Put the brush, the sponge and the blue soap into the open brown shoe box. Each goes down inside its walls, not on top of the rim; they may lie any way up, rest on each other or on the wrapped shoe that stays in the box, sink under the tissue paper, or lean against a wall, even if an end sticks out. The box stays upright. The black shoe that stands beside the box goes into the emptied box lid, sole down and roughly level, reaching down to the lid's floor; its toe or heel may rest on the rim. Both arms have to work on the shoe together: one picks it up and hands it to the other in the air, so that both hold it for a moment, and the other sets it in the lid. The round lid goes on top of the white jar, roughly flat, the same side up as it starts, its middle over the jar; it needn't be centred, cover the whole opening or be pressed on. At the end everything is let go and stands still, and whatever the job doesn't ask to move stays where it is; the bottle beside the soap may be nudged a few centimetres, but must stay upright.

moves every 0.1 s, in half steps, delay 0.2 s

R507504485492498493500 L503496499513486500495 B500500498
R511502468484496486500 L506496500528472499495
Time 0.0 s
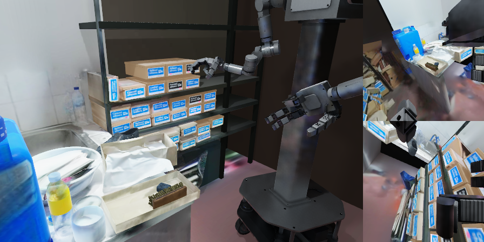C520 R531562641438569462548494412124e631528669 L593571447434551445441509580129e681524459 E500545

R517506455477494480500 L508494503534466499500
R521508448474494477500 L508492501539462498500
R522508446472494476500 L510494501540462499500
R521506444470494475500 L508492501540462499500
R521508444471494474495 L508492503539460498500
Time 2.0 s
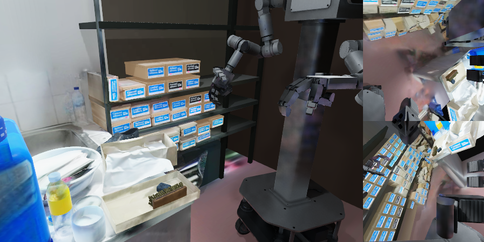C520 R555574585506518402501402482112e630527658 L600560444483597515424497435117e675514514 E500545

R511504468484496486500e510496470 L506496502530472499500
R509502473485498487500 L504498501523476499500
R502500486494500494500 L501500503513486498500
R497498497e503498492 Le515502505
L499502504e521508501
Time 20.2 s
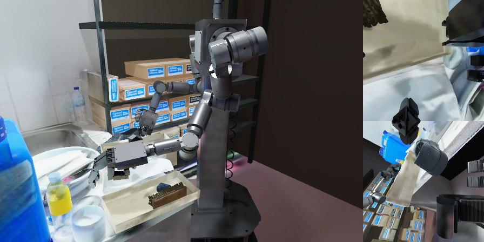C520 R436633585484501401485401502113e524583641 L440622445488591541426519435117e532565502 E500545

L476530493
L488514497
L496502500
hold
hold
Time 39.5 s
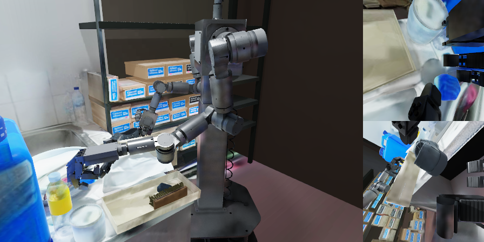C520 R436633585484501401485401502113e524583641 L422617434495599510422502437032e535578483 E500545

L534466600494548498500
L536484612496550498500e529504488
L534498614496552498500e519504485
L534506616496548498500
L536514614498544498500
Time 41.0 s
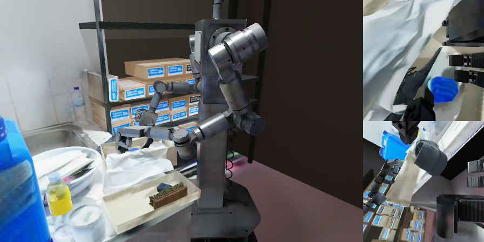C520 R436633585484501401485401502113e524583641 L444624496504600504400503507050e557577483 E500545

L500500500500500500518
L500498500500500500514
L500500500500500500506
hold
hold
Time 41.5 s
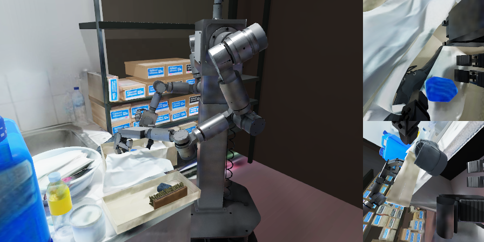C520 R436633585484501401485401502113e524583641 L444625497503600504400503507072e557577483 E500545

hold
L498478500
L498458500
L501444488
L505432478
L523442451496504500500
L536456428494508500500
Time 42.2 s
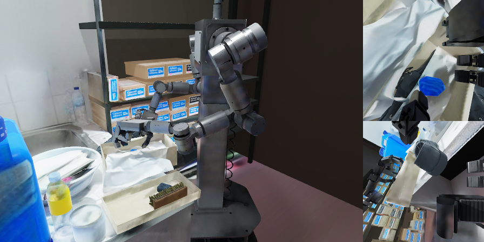C520 R436633585484501401485401502113e524583641 L444614496504600506400503507072e558577481 E500545

L549484407490516499500
L558508393488524501500
L560518391486528501495
L560522395486528499495e504508392
L558528395486530499500e502500400
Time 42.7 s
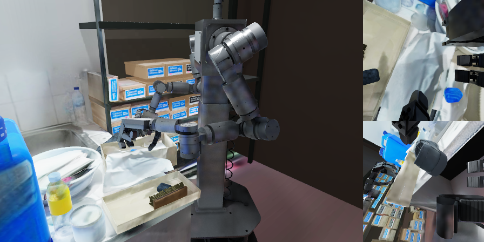C520 R436633585484501401485401502113e524583641 L456608473504600497402504521072e562582461 E500545

L560534395486530499500
L558538401488526499500
L555540407490522497500
L546536422492516498500
L538532436496510500500
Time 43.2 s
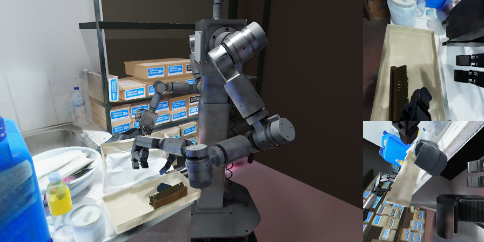C520 R436633585484501401485401502113e524583641 L472617445502599484411509545068e563581435 E500545

L527526453
L520518469
L511508485
L502502496
hold
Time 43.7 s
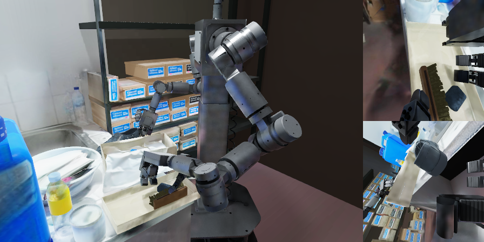C520 R436633585484501401485401502113e524583641 L480624431501598481414511550068e564578425 E500545

hold
L500516500
L502532500502500498500
L500532500
L498526500
L489514513
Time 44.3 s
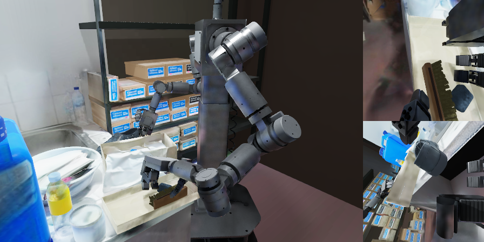C520 R436633585484501401485401502113e524583641 L481629431502598482414511550068e563578425 E500545

L481504525
L479500525
L481500523
L489500513
L498500504
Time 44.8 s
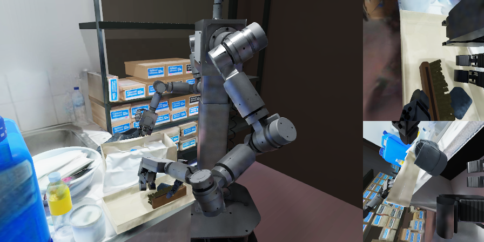C520 R436633585484501401485401502113e524583641 L477631435502598482414511550068e561579427 E500545

L504500494500498500495
L511498487500498500495
L507498490
hold
hold
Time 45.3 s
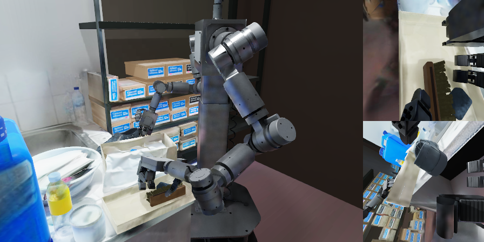C520 R436633585484501401485401502113e524583641 L477631435502598482414511549062e561579428 E500545

hold
L502502502498510504500
L504506504496518506500
L504512504498512504500
L502516500500506502500
L502514500500504500490
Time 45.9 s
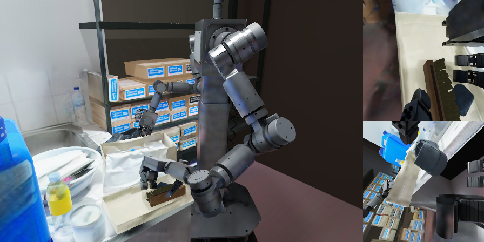C520 R436633585484501401485401502113e524583641 L478632436498598480417510555063e560579426 E500545

L500510500500500500490
L500506500500500500493
L500506500500500500491
L500504500500500500495
L500504500500500500491
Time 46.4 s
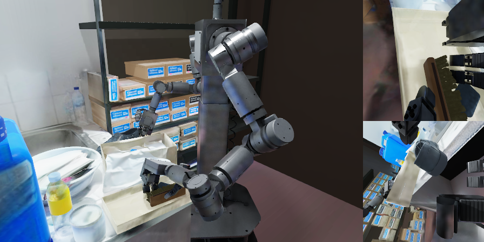C520 R436633585484501401485401502113e524583641 L478634436497598480419509557043e559579425 E500545

hold
hold
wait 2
L502480504
L506460508498498500500
L505452512498498500489
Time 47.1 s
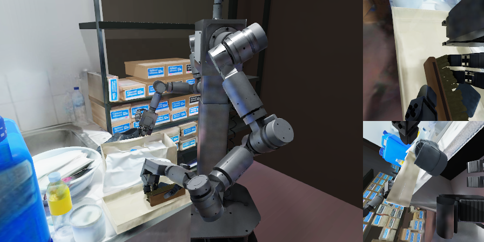C520 R436633585484501401485401502113e524583641 L478634436497598480419509557037e559579425 E500545

L505450516500500500489
L498434532500500502486
L497422546500500500486
L486422569498500502486
L475424589
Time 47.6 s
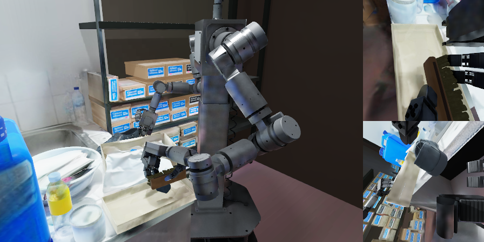C520 R436633585484501401485401502113e524583641 L479618442498598480418510557036e564579428 E500545

L464440602494492508490
L456456610489486513490
L452472611487482515490
L449484613485478515490e506504637
L450498611489484511490e496496638
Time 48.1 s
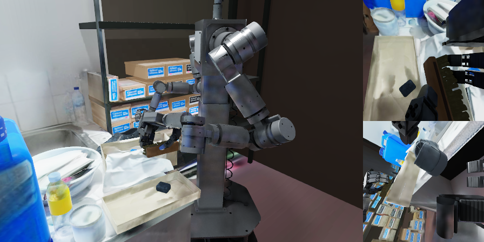C520 R436633585484501401485401502113e524583641 L471603468494596473414508550036e565581442 E500545

L450508607494490508490
L459530594498494502490
L466550576
L477550555500500500506
L488548531
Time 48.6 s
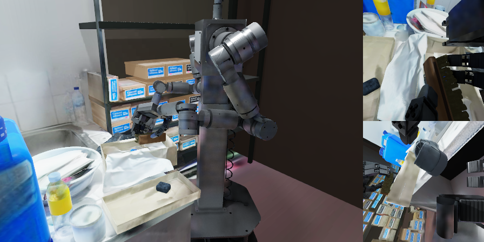C520 R436633585484501401485401502113e524583641 L458606496489593465408504540036e564579471 E500545

L495540516502500500514
L498534508500500500506
L498516504500500500517
L500502502502500498515
L500498500500500500517
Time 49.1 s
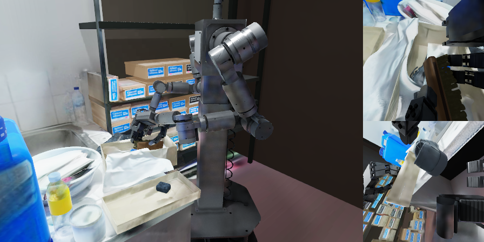C520 R436633585484501401485401502113e524583641 L456617503489593465409504540039e564578475 E500545

L500498500500500500514
L500500500500498500506
hold
hold
hold
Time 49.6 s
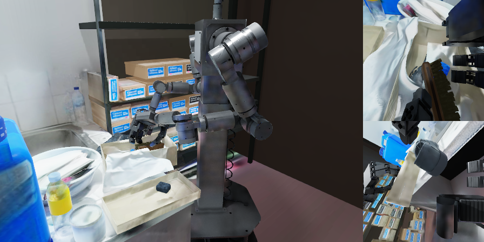C520 R436633585484501401485401502113e524583641 L455616503489593466408504540056e564578475 E500545

hold
L499486488502496500500
L499470474506494500500
L507468456510490501500
L513472445512484501500
L526482421518476501500
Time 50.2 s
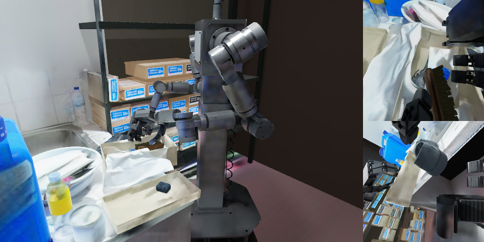C520 R436633585484501401485401502113e524583641 L455612499490594469407502536056e565578474 E500545

L539490404524472499500
L547510402526468499505
L549528405528464500505
L553540405532464500509
L553548405532462500508
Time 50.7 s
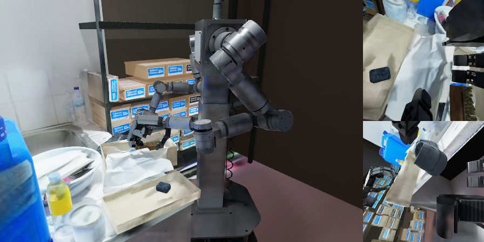C520 R436633585484501401485401502113e524583641 L464609476495599486401496513059e577575470 E500545

L551548413530466500507e509490521
L549546419526470501505
L540540430518478501500
L531534444512484499500
L522524459508490500500
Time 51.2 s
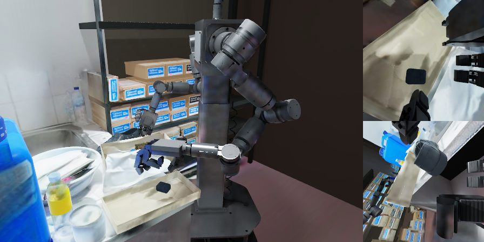C520 R436633585484501401485401502113e524583641 L477622452495599511402497481070e582571473 E500545

L516516471504496500500
L509508486
L502502496
hold
hold
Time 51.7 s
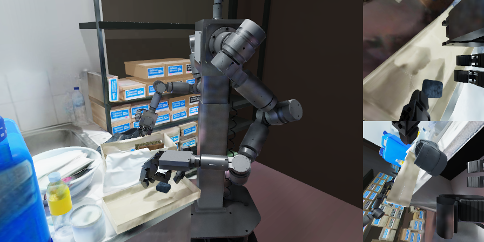C520 R436633585484501401485401502113e524583641 L482627443495599516403499474070e582572471 E500545

L496522506492496500500
L491544512486492501500
L493546514494494500500
L497540512
L496528508500500500492
L492516506500500500492
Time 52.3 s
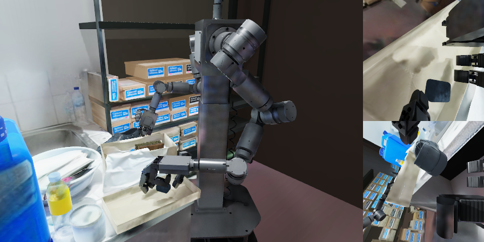C520 R436633585484501401485401502113e524583641 L481635446494599510404497471070e579573475 E500545

L494510504500500500487
L496508502500500500487
L498506502500500500488
L500502500500500500485
hold
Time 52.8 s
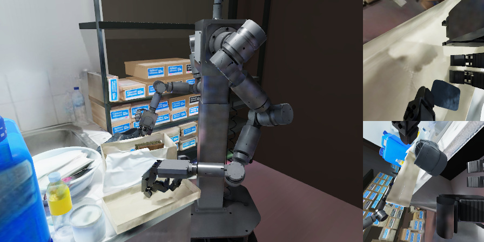C520 R436633585484501401485401502113e524583641 L480639446494599510404497471037e576574475 E500545

hold
hold
hold
L506494500500492502526
L512486501502484504526
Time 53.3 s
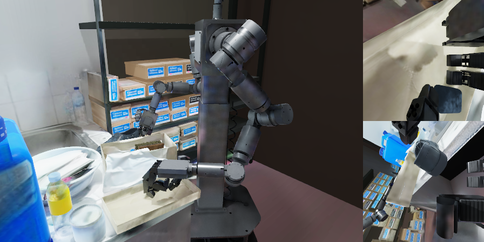C520 R436633585484501401485401502113e524583641 L480639447494599510404497471030e576574475 E500545

L508486506504480504527
L502490508502480504519
L493494514504474504513
L487496519506470506508
L489500517504478504506
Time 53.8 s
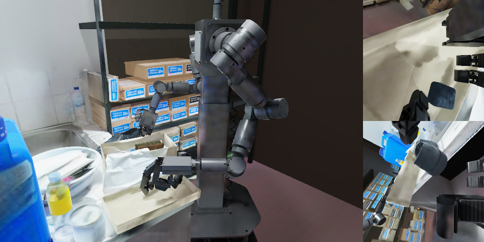C520 R436633585484501401485401502113e524583641 L481636448489599509410494456072e574571485 E500545

L491504512502484502500
L486502495502492502500
L481500483
L479500475
L477500475
